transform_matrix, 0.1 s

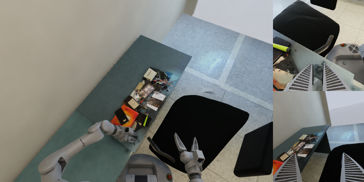R 344 -274 229, 92 -1 -38, -12 -95 -27, 119. L 385 37 22, -1 -59 -81, -100 1 0, 26. Camera 73 11 1279, 50 2 -87, 1 -100 -1
right matrix: 0.366 -0.120 0.923 0.344 -0.297 -0.955 -0.006 -0.274 0.882 -0.272 -0.385 0.229; gripper: 0.119
left matrix: -0.003 -1.000 -0.007 0.385 -0.806 0.007 -0.592 0.037 0.592 0.004 -0.806 0.022; gripper: 0.026

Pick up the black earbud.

left matrix: 0.000 -1.000 -0.007 0.385 -0.807 0.004 -0.591 0.035 0.591 0.005 -0.807 0.017
